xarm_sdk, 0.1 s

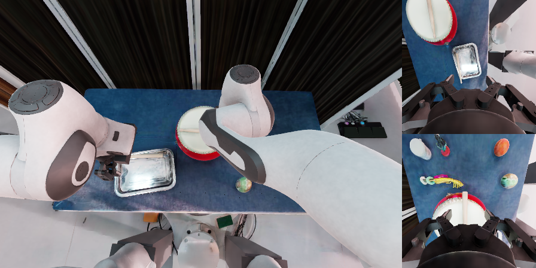R 503 -66 178, 0 1 -100, -100 -6 0, 85. L 327 253 310, 0 1 -100, -100 0 0, 85. Camera 193 5 873, 38 3 -93, 8 -100 0
right.set_servo_cartesian([502.9, -65.9, 177.6, 180.0, 0.8, -86.7])
right.set_gripper_position(849)
left.set_servo_cartesian([327.1, 253.0, 309.6, 179.8, 0.7, -90.1])
left.set_gripper_position(849)

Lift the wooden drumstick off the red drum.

right.set_servo_cartesian([510.5, -58.2, 159.2, 179.8, -0.1, -86.9])
